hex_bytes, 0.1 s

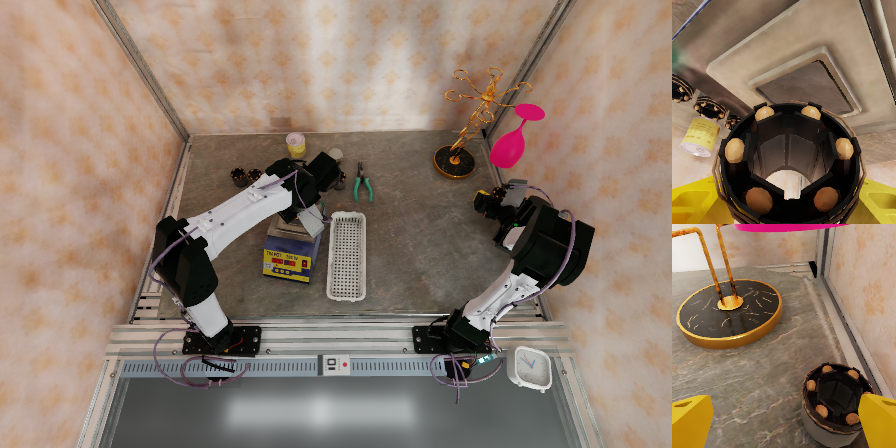R 501 774 534, 5 34 94, 100 4 -7, 78. L -113 678 438, -24 87 44, -73 14 -67, 50. Camera 852, 0 87 49, 100 0 0

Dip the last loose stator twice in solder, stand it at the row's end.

7FE8068018008008002B87FE7FA800808807804E80
